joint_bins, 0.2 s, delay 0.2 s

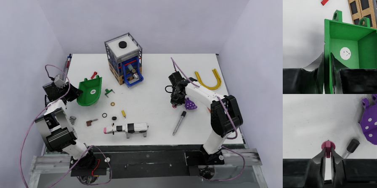R joints 24 102 70 -46 9 36, 309 -179 66, 27 -6 -96, -22 -97 0, 8. L joints 28 91 48 2 37 -15, 381 393 107, 82 -24 -51, 13 -80 58, 9. Camera -169 60 981, 52 -3 -86, -3 -100 2

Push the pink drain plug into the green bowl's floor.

128 128 128 128 128 128 0 124 123 129 116 132 118 0
